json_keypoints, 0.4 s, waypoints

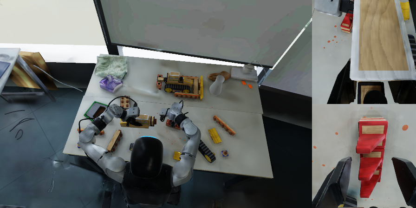R 349 -118 44, -1 0 -100, 96 -28 -1, 51. L 293 72 147, -1 -78 -63, -100 0 2, 31. Camera -153 -39 1107, 51 3 -86, 7 -100 0
{"right": {"points": [349.8, -118.1, 163.9, 314.6, -108.6, 44.2, 382.5, -128.2, 43.6]}, "left": {"points": [294.1, 164.6, 222.8, 267.0, 71.5, 147.7, 318.4, 71.6, 146.6]}}

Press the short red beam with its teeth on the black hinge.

{"right": {"points": [349.0, -118.3, 153.2, 313.6, -108.3, 33.6, 382.2, -127.9, 32.9]}, "left": {"points": [294.6, 164.8, 222.2, 283.9, 71.9, 146.3, 303.8, 72.0, 146.1]}}
